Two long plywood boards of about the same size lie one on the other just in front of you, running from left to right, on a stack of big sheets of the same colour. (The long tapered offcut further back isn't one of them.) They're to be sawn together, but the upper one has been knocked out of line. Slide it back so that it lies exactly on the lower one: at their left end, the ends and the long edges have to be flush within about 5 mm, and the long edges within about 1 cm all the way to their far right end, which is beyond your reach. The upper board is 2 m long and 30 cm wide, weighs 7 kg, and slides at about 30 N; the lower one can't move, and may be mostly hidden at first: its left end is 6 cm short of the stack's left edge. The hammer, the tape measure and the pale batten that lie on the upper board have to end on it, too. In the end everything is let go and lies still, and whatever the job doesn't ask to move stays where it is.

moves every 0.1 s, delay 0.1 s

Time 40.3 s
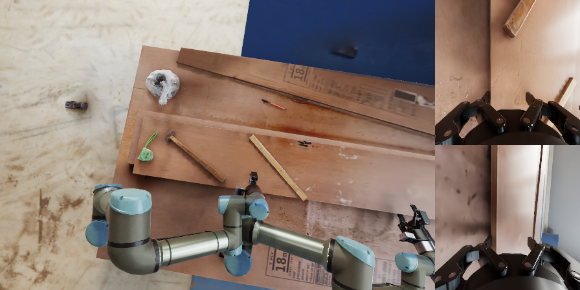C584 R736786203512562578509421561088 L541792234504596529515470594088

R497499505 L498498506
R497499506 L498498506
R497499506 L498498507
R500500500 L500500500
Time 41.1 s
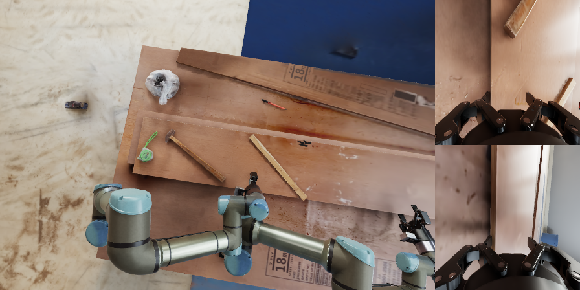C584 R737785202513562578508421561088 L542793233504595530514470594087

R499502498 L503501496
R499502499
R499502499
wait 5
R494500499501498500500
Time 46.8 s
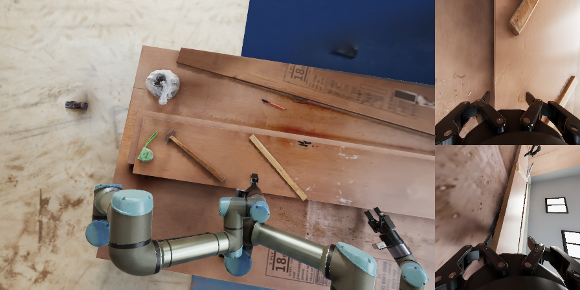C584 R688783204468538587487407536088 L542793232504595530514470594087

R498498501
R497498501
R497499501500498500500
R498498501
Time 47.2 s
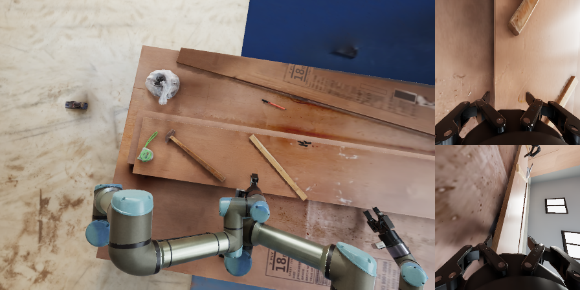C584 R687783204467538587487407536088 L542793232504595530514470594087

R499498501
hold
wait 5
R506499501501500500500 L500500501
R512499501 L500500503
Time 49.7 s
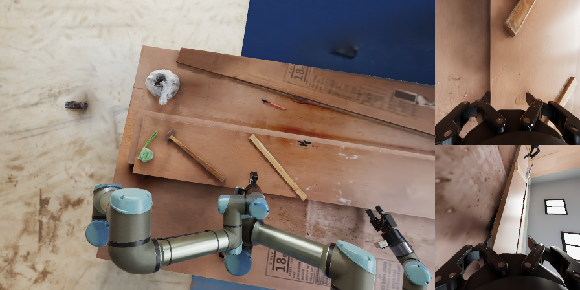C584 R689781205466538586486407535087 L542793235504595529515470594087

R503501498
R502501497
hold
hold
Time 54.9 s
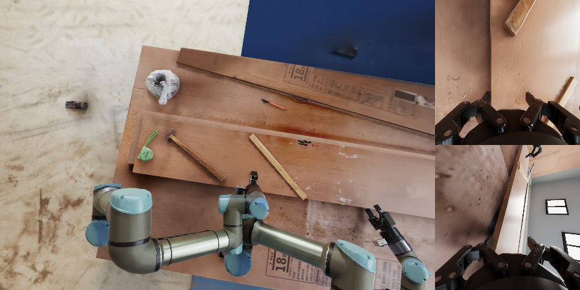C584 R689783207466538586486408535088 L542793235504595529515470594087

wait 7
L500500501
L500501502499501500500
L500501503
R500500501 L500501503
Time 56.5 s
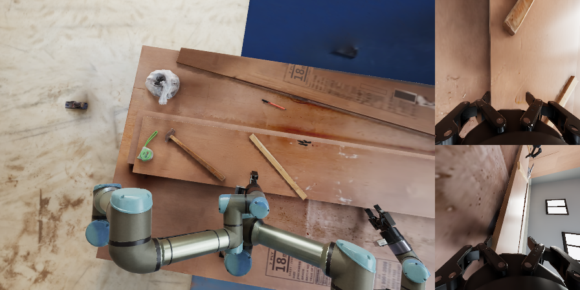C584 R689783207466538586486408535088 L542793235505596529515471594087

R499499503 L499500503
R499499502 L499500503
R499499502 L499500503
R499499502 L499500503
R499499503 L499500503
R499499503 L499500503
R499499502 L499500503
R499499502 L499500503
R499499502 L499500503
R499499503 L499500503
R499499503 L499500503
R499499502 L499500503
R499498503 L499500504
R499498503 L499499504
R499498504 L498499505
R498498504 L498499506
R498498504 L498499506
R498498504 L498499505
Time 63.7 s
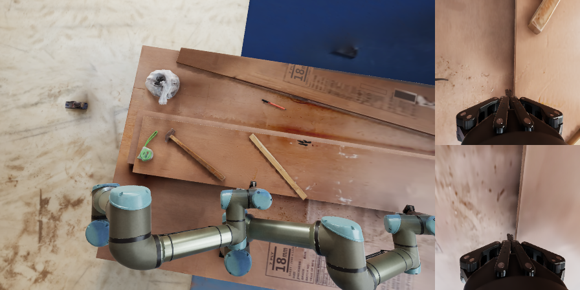C584 R736793191534594495515500599000 L541793221500600500516500599000

R500498502 L499500504
R496498506 L496500509
R493498510 L492499513
R488496515 L487498520
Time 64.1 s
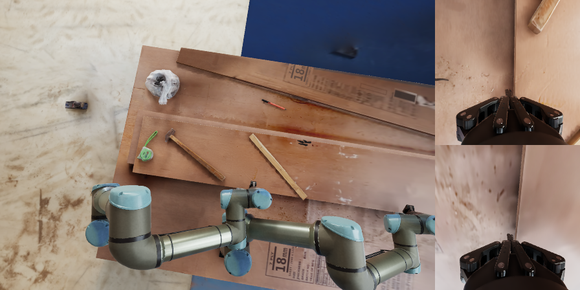C584 R736793191534594494516501599000 L540793221500600499516501599000

R500500500500500500500 L500500500500500500500
R500500500
L509501490
R501497499 L507500495
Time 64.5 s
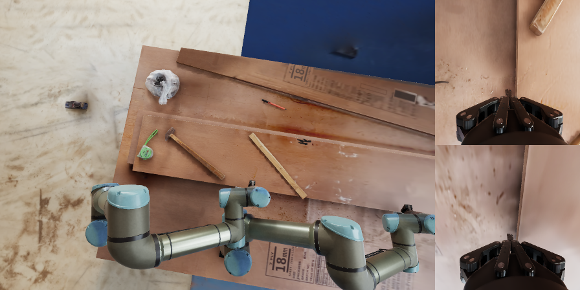C584 R735794191533594494516501599000 L539793221500600498516502599000

R501497499 L506500496
R501497499
R501497499
R501498499
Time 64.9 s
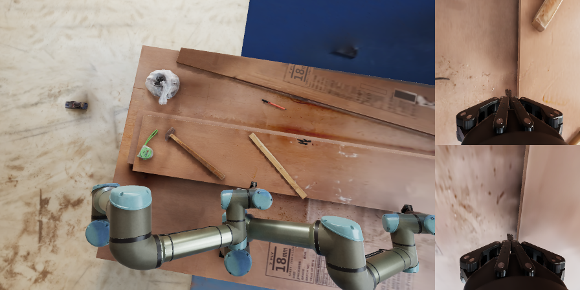C584 R735794191533594494516501599000 L541793220500600499516501599000

hold
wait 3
R490500501501500507500 L498501502
R480500502502500513500 L497501503501499501500
R472500504503500518500 L495502505
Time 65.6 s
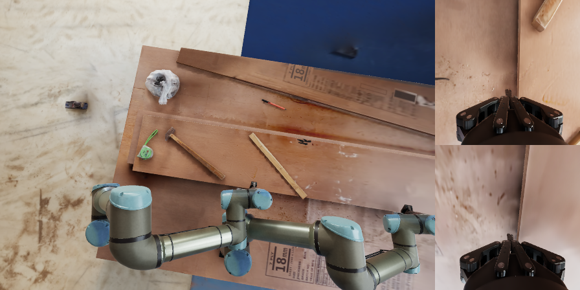C584 R732794191526596495515501599000 L541794221500600499516501599000

R471500505503500518500 L495501506
R473500507503500518500 L495500506
R475501507503500518500 L496499506
R485503507502501511500 L498499504
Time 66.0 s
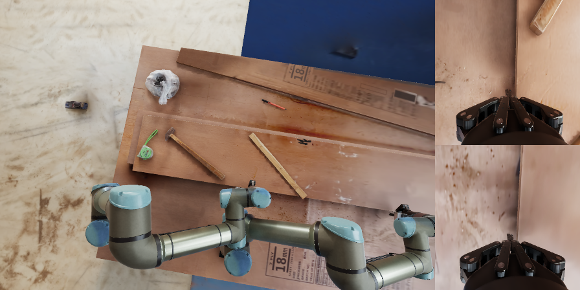C584 R722793193504600499515500599000 L539794223499600500515500599000

R493503505501501505500 L499499503
R499503504 L499498503
R499501504 L499498504
R499501505 L499498505
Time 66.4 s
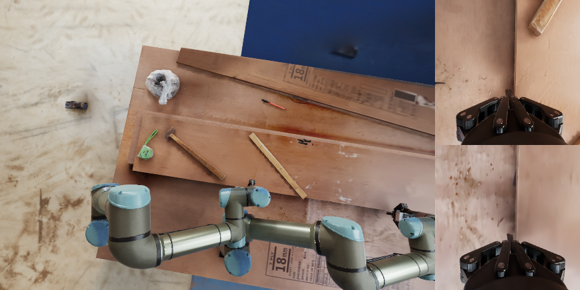C584 R721793194500600500516500599000 L539794223499600499516501599000

R499501505 L499498505
R499501505 L499498505
R499501505 L499498505
R499501505 L499498505
R499501505 L499498505
R499501505 L499498505
R499501505 L499498505
R499501505 L499498505
R499501505 L499498505
R499501505 L499498505
R499501505 L499498505
R499501505 L499498505
R499501505 L499498505
R499501505 L499498505
R499500505 L499496505
R499499505 L498494505
R499498505 L498492505
R499497505 L499491505
R500500500 L500500500500500500500
hold
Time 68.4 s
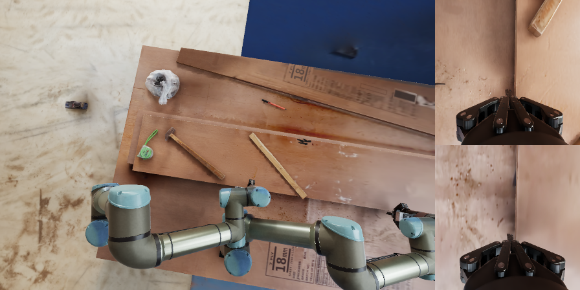C584 R720793194500600499516501599000 L538794223499600499516501599000

L502509499
L502508500
L501506500
hold
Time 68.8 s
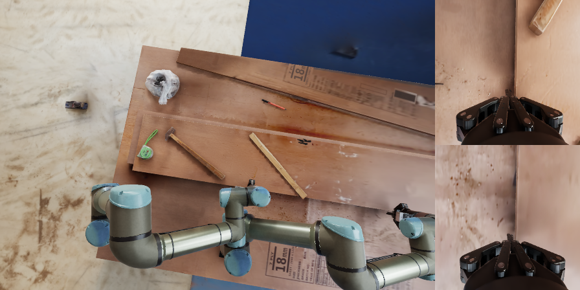C584 R720793194500600500516500599000 L539796223499600499516501599000

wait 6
R500499500 L500496500
R500498500 L501493499
R500497500 L501489500500499499500
R500496500 L502488501
R501496500 L501491501
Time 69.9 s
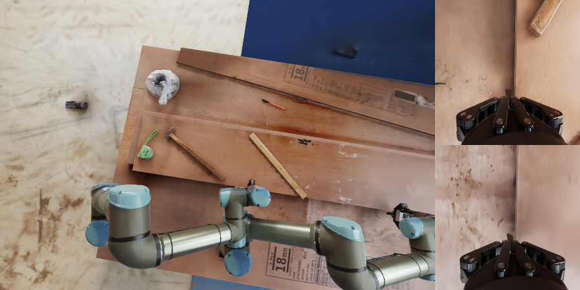C584 R720793194499600500516500599000 L539793223499600499515501599000

R501497499 L500496500
L501498500
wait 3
R501499500 L501498501
R501500501 L501497501
R500500501 L501497502
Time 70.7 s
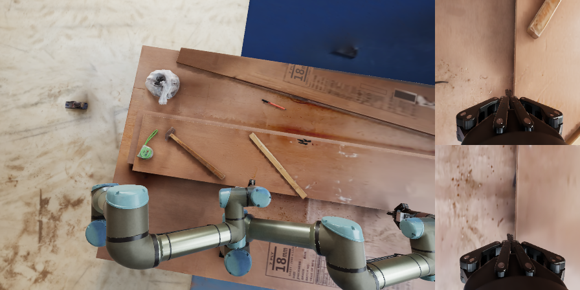C584 R720792194500600500516500599000 L539792223499600499515501599000

R500500502 L500497502
R499500502 L500498503
R499500503 L500498503
R499500504 L500498504
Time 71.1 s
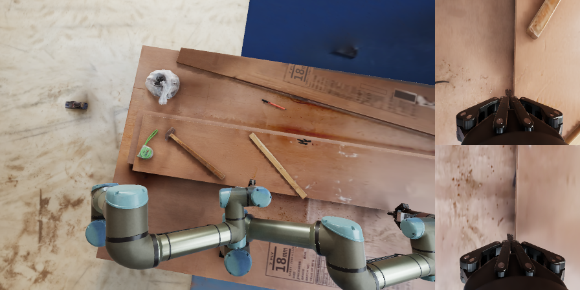C584 R720792194500600500516500599000 L539791223499600499515501599000

R499500504 L500498504
R499500505 L500498505
R499500505 L500498505
R498499506 L499498506
R498499506 L499498506
R498499507 L499498507
R498500507 L499499506
R498500507 L499499507
R498500508 L498499507
R497500508 L498500508
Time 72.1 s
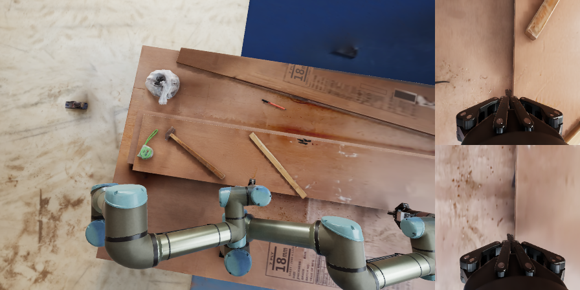C584 R720791195500600499517501599000 L539790224499600499516501599000

R497501508 L498500508
R497501508 L498500508
R497501508 L497500508
R496501509 L497500509
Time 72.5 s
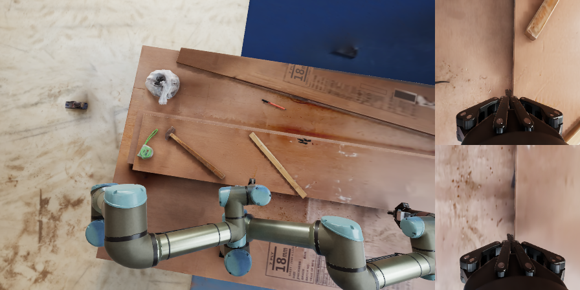C584 R720791195500600499517501599000 L539790224500600499516502599000

R496501510 L497500509
R496501509 L497501509
R496502509 L497501509
R496502510 L496501510
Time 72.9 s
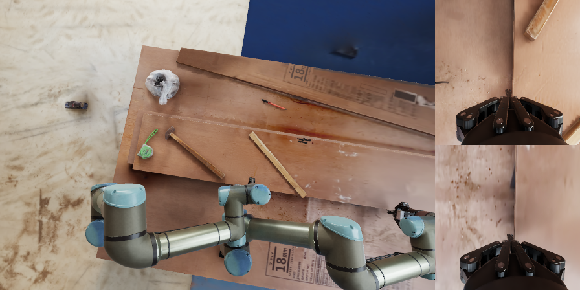C584 R720791196500600499517501599000 L538790225500600499516501599000

R500500500500500500500 L500500500500500500500
L500500500
R502501495 L500500497
R502501495 L502501494
R502501497 L502501494
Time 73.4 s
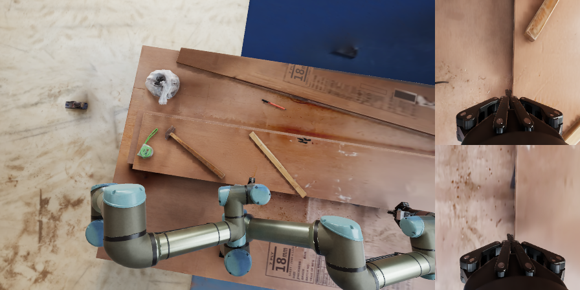C584 R720790195501600499517501599000 L538789225500600499515501599000

R500503500 L501501496
R500503501 L500502499
R499504500 L500502499
R499504500 L500502499
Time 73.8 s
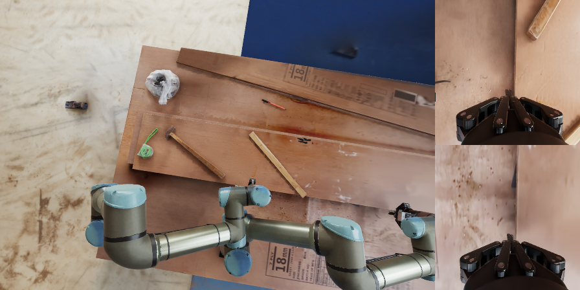C584 R720790195501600499517501599000 L539789224500600499516501599000

R499503500
R499502501
hold
hold
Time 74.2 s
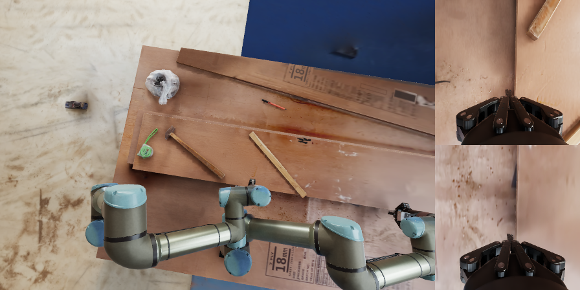C584 R720791195500600499517501599000 L539790224500600499516501599000

hold
R500493500 L500493500
R500486500 L500486500
R500487500 L500487500
R501490500 L500492500
R501495500 L500497500
R501496500 L500498500
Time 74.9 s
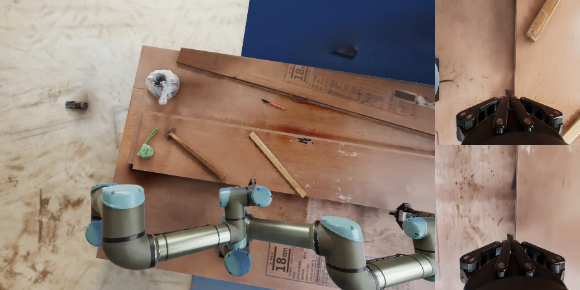C584 R720788195500600499517501599000 L539787224499600499516501599000

R501496500
R501497500
R501498500
hold
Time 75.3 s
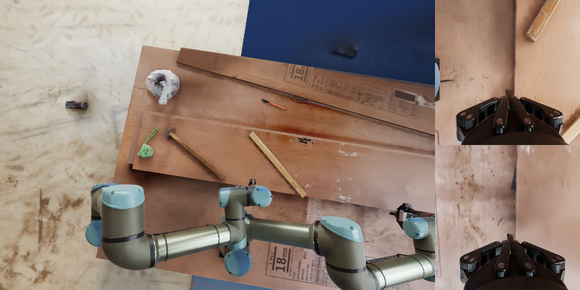C584 R720788195500600499517501599000 L539787224500600499516501599000

hold
hold
R500497503502500500540 L500497503502500500540
R501495506503500499540 L501495506503500500540
R502494510506500499540 L502494511507500499540
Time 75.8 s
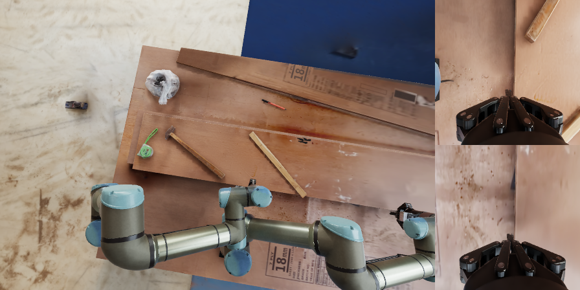C584 R720787196500600500517500599007 L539786224500600500516500599006

R502495512508500498540 L503494514508500498540
R502498515510500499540 L503496517511500498540
R502499516511500498540 L502498518510500499540
R503502516510499499538 L502501517511500499536
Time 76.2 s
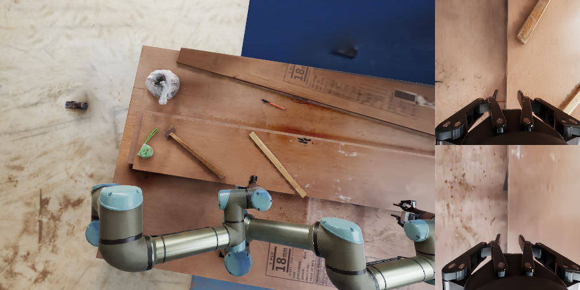C584 R721785202503599513516487598060 L540784230502599513516487598064

R502505515510499499527 L502503516510500498523
R502507514509499499515 L502506515510500498510
R502512513509500499500 L502508515509500499500
R501517510507500499500 L501513511507500499500
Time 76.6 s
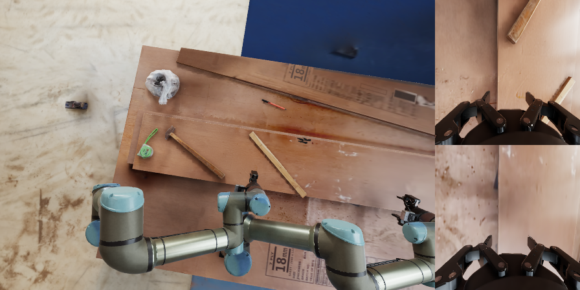C584 R722785207504597523515476596087 L540785235504597523515476596087

R501519508505500500500 L501517508505500500500
R499519504 L500516504
R499518502 L500514503
R500512500 L500509501
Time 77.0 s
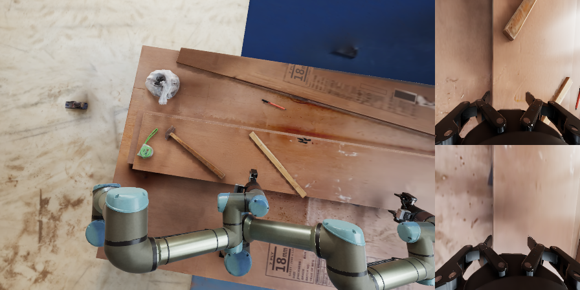C584 R722790209505596529515471594087 L541790238504596529515471594087

R499508500 L499506501
R499504500 L499503501
R499504500 L500502501
R499504500 L500502501
R499504500
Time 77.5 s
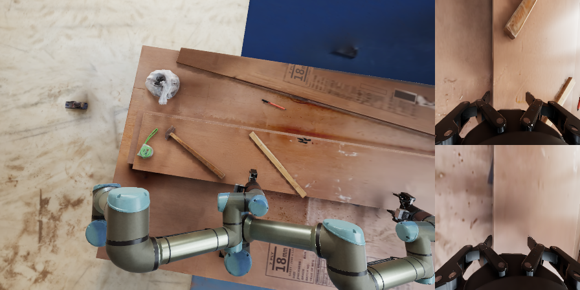C584 R723792209505596529515471594087 L541791238504596529515471594087

R499503500
R500502500
hold
hold
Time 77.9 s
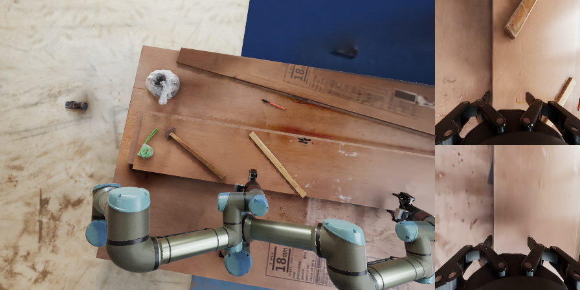C584 R722793209505596529515471594087 L541791238504596529515471594087

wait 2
R500501500 L500501501
R500503500 L501502502
R500504501 L501503503
R500505501 L501503502
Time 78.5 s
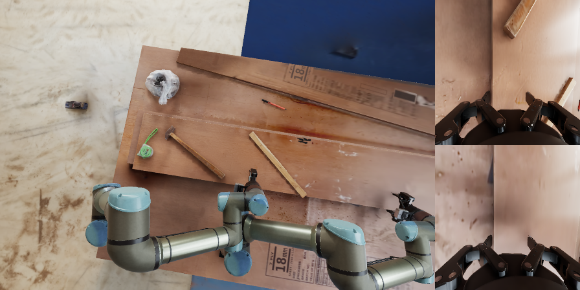C584 R723793210505596529515471594087 L541792239504596529515471594087

R499503502 L500502502
R500502502
R499500502 L500500502
R500500501
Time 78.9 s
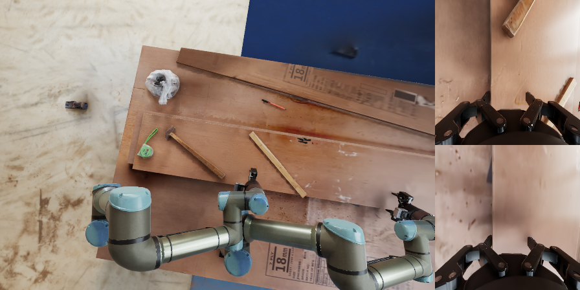C584 R722794210504596529515471594087 L541793239504596529515471594087

R499499502 L500499502
R499499502 L499499503
R499498503 L499499503
R499498504 L499498504
R499497504 L499498504
R499497505 L499498505
R499497505 L498498505
R498497506 L498498506
R498497506 L498497506
R498497507 L497497507
R500500500 L500500500
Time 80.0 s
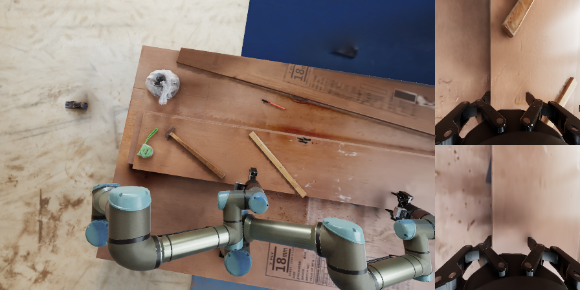C584 R722795211504596528515471595087 L541793239504596528516471595088

R500500500
L503501495
L502501495
L502501496
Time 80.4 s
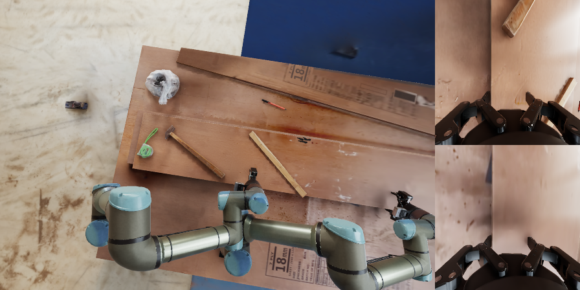C584 R722795211504596529515471595087 L541793239504596529515471594087

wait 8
R500497499 L499498500
R500495498 L498496501
R500493498 L498495502
R501493499 L498493502
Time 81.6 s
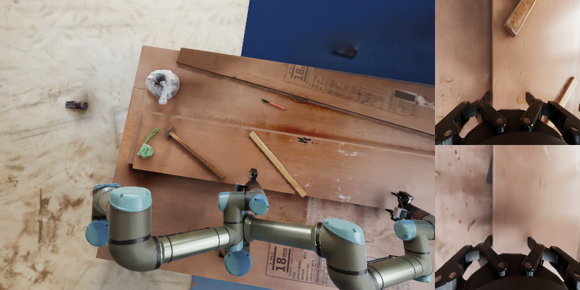C584 R722794210505596529515471594087 L541792239504596529515471594087

R501495500 L498495503
R501497501 L499496503
R499499503 L499498504
R498499504 L499498504
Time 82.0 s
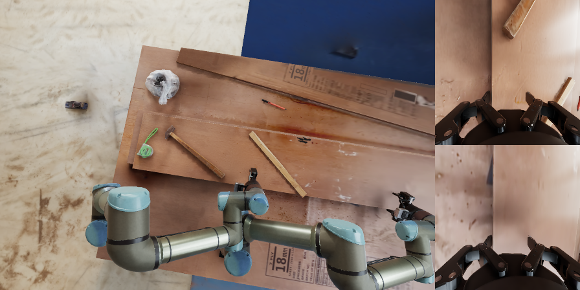C584 R722792210504596529515471594087 L541791239504596529515471594087

R493498511 L494497510
R489497516 L489496515
R482495527 L482494526
R500500500 L500500500
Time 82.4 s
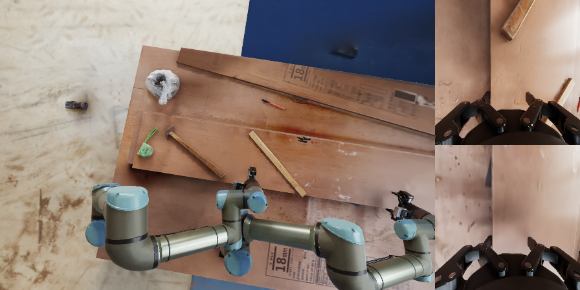C584 R721792211505596528515471594087 L540791240504596528516471594087

R500500500 L500500500
R510502488 L510502487
R507502493 L510499491
R501504497 L502500497
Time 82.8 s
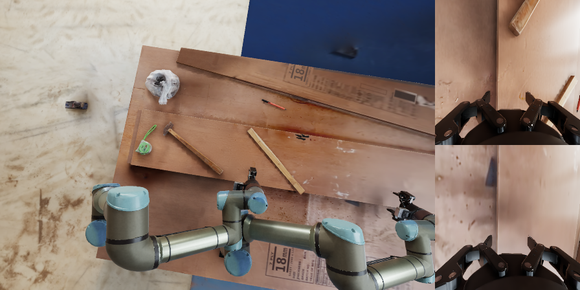C584 R722791211505596529515471594087 L540791240504596529515471594087

R500503500
R500503500
R500503500
R500502500
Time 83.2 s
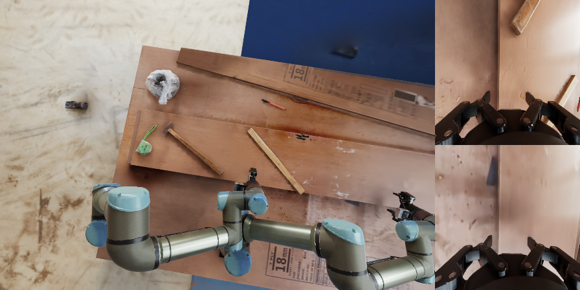C584 R722791210505596529515471594087 L540792239504596529515471594087

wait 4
R498500505 L498499506
R495500510 L496499511
R493501512 L494498514
R493499510 L494498512
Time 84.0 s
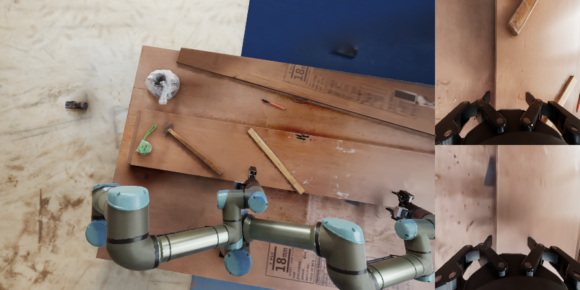C584 R721792213504596529515471594087 L539791242504596529515471594087

R496498506500501499500 L496498508
R498497505 L498499505500501500500
R499497504 L499499502
R498496504 L498499503
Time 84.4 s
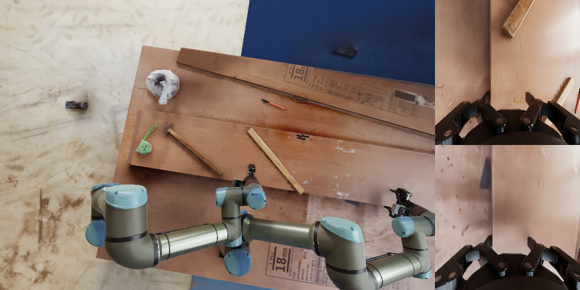C584 R720793214505596529516471594087 L539791244504596529516471594087

R492495512 L491498510
R485494519 L485497517
R476493530 L475495528
R500500500500500500500 L500500500500500500500
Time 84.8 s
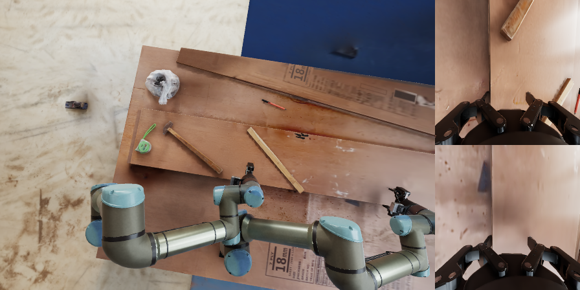C584 R718793216505596528516472595088 L537790245505596528516471594087

R500500500 L500500500
R514503489
R511502491 L503498497
R502501498 L500501500
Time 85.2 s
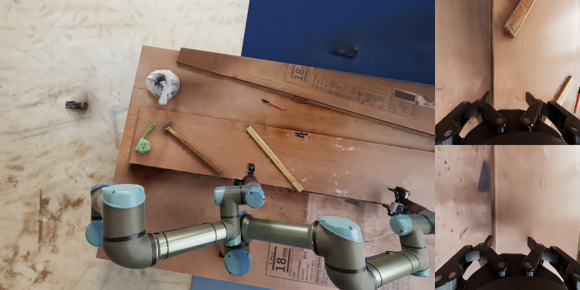C584 R718793216505596528516472594087 L538790245505596528516471594087

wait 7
R499497501 L499500502
R499494502 L498500504
R499494504500499500500 L497500506501499500500
R500494507 L496501506
